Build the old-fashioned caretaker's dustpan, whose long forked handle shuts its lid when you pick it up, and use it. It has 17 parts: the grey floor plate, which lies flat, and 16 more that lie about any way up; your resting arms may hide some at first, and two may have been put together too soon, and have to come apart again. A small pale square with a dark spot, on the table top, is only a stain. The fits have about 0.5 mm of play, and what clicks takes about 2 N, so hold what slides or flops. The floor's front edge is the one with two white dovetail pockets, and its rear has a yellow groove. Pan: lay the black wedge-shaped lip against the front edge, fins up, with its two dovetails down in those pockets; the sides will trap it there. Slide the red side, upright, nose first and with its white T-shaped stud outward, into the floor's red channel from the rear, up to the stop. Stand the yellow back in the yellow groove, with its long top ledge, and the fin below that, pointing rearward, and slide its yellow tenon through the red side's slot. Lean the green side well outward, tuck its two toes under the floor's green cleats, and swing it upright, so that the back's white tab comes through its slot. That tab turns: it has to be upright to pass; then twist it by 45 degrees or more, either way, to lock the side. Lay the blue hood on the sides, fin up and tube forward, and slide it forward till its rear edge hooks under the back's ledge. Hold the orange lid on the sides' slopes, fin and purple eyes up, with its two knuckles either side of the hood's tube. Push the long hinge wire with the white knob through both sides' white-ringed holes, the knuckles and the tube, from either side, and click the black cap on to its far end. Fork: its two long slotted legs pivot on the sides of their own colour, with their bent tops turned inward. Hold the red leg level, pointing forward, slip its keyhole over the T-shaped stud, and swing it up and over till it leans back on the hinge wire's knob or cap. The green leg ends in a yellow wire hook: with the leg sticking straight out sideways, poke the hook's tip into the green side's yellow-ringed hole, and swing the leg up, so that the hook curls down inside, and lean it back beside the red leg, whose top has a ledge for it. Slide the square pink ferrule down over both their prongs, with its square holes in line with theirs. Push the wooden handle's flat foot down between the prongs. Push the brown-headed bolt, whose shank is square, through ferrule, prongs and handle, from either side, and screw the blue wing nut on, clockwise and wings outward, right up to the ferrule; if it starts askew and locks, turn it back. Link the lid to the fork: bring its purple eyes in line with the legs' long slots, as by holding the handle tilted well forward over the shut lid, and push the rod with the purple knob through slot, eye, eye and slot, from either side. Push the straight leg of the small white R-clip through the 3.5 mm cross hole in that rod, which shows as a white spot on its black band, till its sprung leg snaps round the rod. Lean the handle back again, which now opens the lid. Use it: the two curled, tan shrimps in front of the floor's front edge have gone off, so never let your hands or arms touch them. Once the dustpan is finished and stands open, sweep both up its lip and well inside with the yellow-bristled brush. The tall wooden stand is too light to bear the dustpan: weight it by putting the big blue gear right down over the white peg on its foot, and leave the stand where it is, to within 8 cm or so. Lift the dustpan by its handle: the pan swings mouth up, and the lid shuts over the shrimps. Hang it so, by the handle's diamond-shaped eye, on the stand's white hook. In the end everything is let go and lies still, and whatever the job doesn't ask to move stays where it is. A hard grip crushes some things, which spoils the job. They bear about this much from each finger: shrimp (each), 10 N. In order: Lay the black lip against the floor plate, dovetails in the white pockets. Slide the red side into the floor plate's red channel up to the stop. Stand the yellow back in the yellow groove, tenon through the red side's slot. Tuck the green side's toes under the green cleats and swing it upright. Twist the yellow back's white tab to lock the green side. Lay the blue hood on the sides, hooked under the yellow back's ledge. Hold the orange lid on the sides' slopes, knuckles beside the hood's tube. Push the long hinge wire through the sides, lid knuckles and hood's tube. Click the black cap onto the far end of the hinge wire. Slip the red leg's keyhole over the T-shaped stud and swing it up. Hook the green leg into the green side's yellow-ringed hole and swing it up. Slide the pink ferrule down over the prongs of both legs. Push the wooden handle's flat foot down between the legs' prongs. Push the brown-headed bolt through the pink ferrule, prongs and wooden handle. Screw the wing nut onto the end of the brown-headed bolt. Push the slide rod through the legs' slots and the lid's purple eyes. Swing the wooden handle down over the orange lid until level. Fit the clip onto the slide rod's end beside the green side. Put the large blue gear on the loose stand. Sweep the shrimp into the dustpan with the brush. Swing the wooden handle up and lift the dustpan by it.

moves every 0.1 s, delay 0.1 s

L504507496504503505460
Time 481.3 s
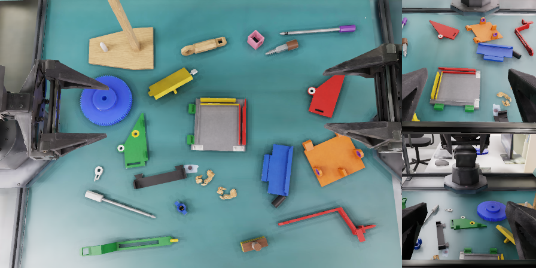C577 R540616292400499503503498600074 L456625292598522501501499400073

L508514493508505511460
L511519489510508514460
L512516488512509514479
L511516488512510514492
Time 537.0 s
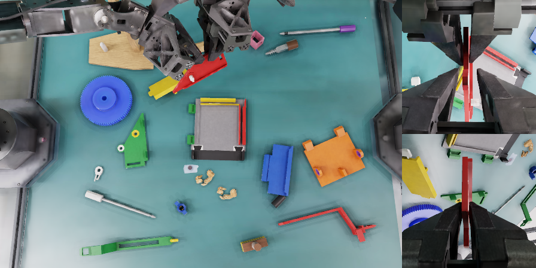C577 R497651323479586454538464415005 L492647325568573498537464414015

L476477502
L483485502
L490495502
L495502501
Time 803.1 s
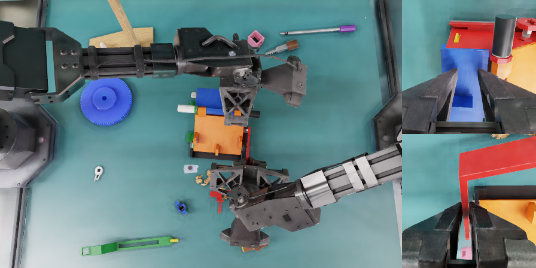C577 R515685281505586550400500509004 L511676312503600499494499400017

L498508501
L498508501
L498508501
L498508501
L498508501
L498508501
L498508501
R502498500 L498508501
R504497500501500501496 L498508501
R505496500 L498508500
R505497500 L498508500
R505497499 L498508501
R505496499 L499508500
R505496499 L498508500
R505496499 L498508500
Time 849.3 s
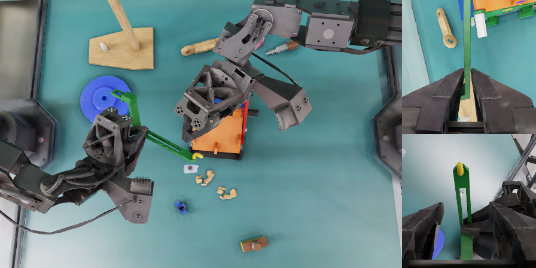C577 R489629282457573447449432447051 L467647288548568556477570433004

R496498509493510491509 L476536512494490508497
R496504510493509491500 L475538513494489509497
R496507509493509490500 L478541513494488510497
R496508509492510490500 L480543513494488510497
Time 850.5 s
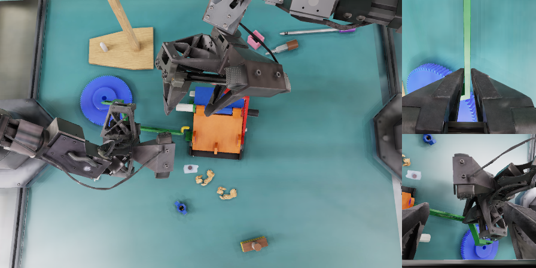C577 R487627292459572444417446491070 L454684300509587549491550414004

R497512509491511489500 L495507501
R497513511489513487500 L495504501
R497514513489514487500 L495503501
R497515513489514487500 L496503501
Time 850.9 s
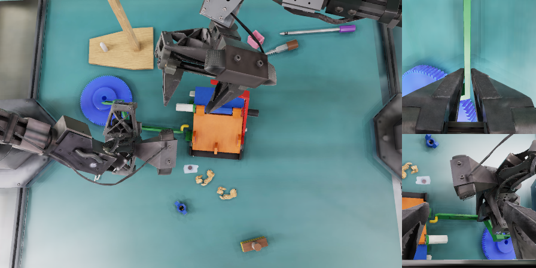C577 R487630296460571442410459511070 L454686301507587548492549413004

R497515512489514486500 L496503501
R497515512489514486500 L496503501
R498515512489514487500 L497502501
R498515512489514487500 L497501501
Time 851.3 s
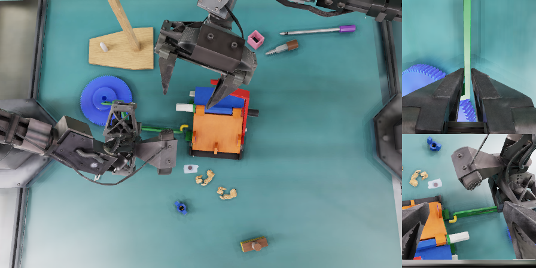C577 R487633299461571441408474530070 L453687301506587548492548413004

R498515512489514487500
R498516512488513486500
R499515512488513487500
R499516512489513487500
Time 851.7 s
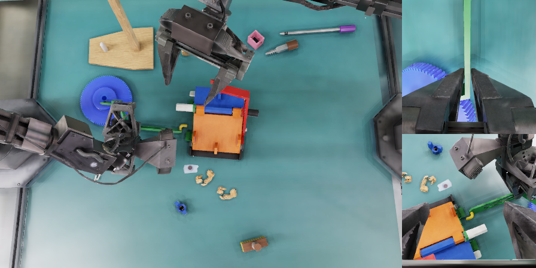C577 R487637304462569439412494548070 L453687301506587548492548413004

R499516512489513487500
R499517511489513486500
R499516512489513487500
R500516512489513487500
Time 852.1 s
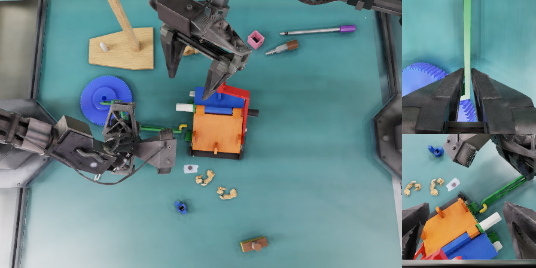C577 R487642308462567436425518563070 L453687301505587548492548413004

R500516512489513487500
R500518512488513487500
R500518512488513487500
R500519511488513487500
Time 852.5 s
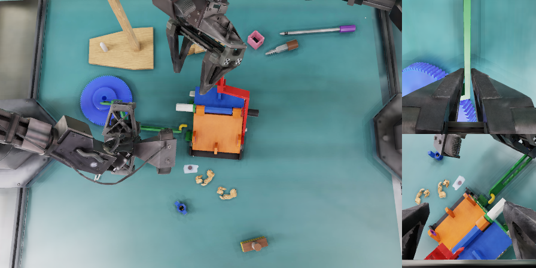C577 R488646312462565435439535571070 L453687301505587548492548413004

R501520512489513486500
R502521511488512486500
R502521511488512487500
R502522511488512487500
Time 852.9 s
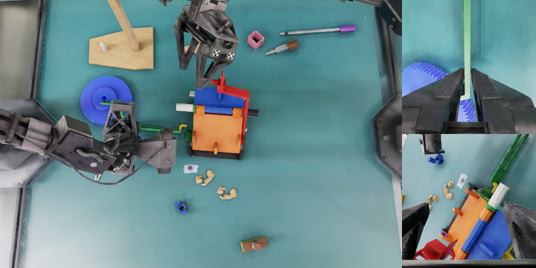C577 R489652316462563432461556573070 L453687301505587548492548413004

R503524511488512486500
R503528510489511487500
R504529509490510489500
R504526506492508491500
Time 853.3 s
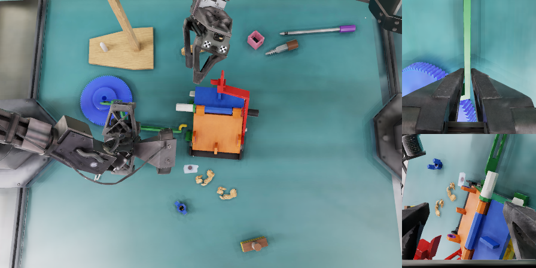C577 R490658320461560430482569570070 L453687301505587548492548413004

R504524504493506492500
R504522502494505494500
R504520500495503495500
R503517500496503496500
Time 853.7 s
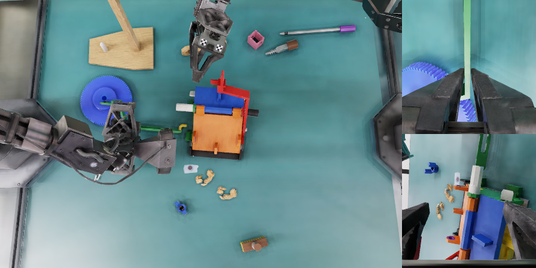C577 R490663321460559430491574567070 L453687301505587548492548413004

R503516500496502496500
R504517500496502496500
R504516501496502496500
R504515500496502497500
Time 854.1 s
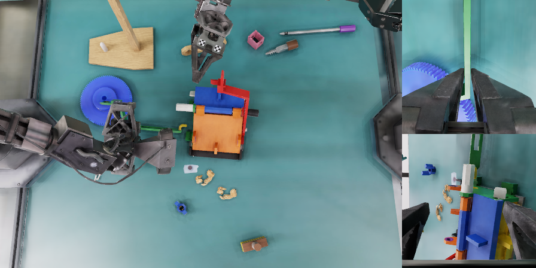C577 R491666322460558429497576565070 L453687301505587548492548413004

R504512499497501498500
R503510498
R503508498
R503508497
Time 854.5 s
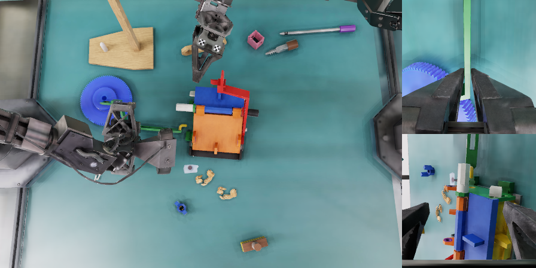C577 R491667323460558429498577564070 L453687301505587548492548413004

R503507497
R503507497
R502506499
R501504499
R501502499
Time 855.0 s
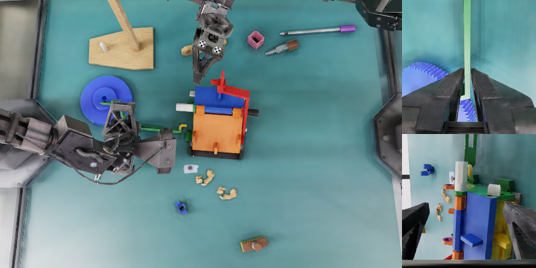C577 R491669322460557428499578563070 L453687301506587548492548413004

hold
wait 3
L503500499
L506500499500499500497
L506499499
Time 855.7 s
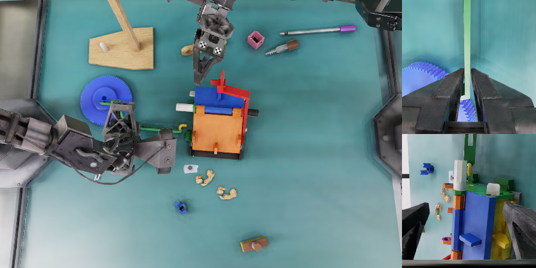C577 R492669322460557428499578563070 L453687301505587548492548413004

L508500499
L508501499
L507501499
L505501499
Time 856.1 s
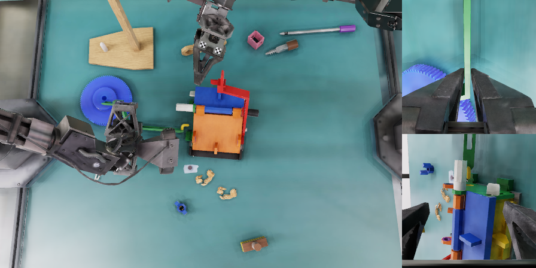C577 R492669322460557428499578563070 L454687301505587548493548413004

L504501500
L504501500
L505501499
L503500500
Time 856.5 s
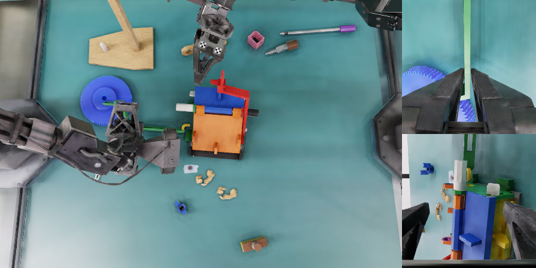C577 R492669322460557428499578563070 L455687301505587548493548413004

hold
hold
hold
L503500499
L504500499
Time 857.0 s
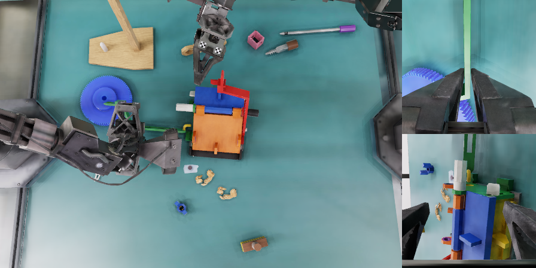C577 R492669322460557428499578563070 L455687301505587548493548413004

L505500500
L505501499
L505500499
L505500500
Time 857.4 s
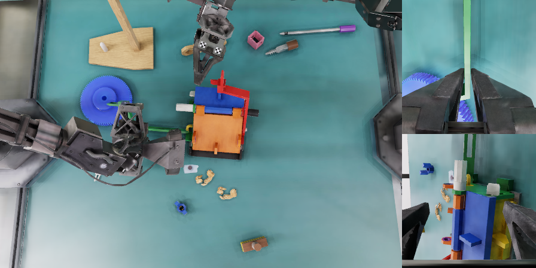C577 R492669322460557428499578563070 L457687301505587548493549413004

L506500500
L506500499
L504500499
hold
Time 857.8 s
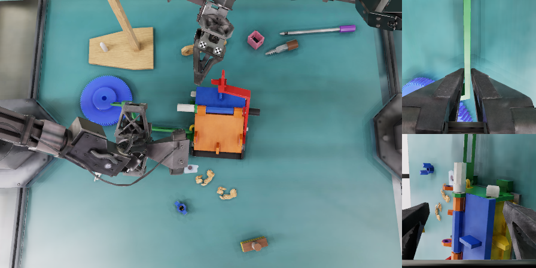C577 R492669322460557428499578563070 L459687300505587548493549413004

hold
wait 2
L502500499501500500497
L505500499
L504497503506503503497
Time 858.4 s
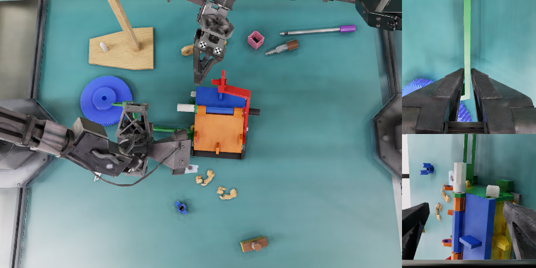C577 R492669322460557428499578563070 L460687300505587549493549413004

L502495507510507505497
L501493509512510506497
L502492510513511507497
L502491510514511507497
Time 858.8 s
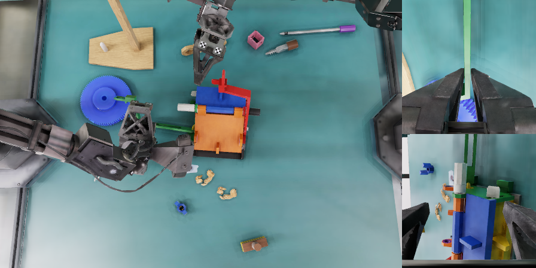C577 R492669322460557428499578563070 L461685303504582558483557420004

L502490509514510507497
L503489507513510508497
L504489507513510509497
L504488506514510509497
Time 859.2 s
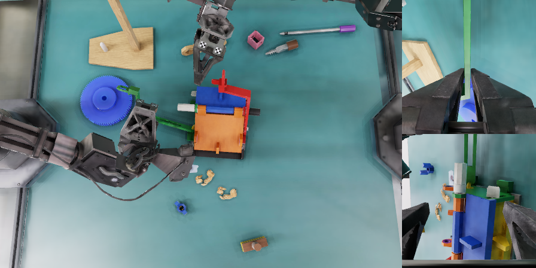C577 R492669322460557428499578563070 L462682306504572569468567433004

L505488505514510508497
L505488504514509509497
L505487502514508510497
L506486501514508510497
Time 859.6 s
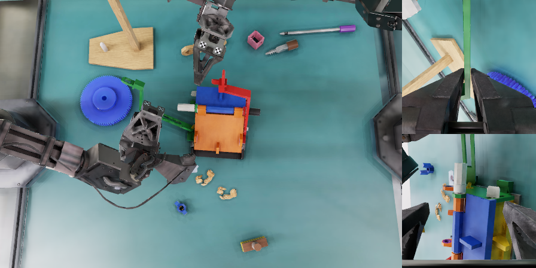C577 R492669322460557428499578563070 L463678308505560580454572448004

L507486500513508510497
L507487499513508510497
L507487498514507510497
L508486496514507511497
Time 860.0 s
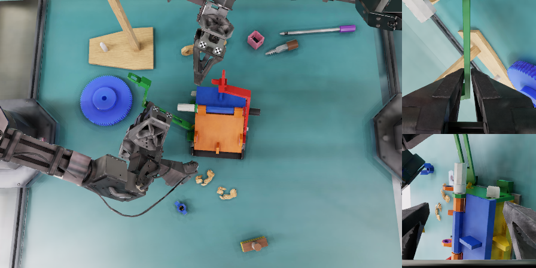C577 R492669322460557428499578563070 L465673309505547588441572464004

L509487495514507511497
L509487495513506512497
L510487495512506513497
L511487496509507514497
